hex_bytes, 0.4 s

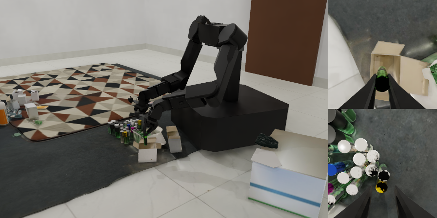R -168 771 1967, -25 96 12, 42 0 91, 36. L -102 717 1566, -42 91 -8, -16 1 99, 18. Camera 879, 0 34 94, 100 0 0

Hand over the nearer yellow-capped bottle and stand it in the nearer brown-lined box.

7F67F880A8007F7802A257FE7FB7FD800800800F25
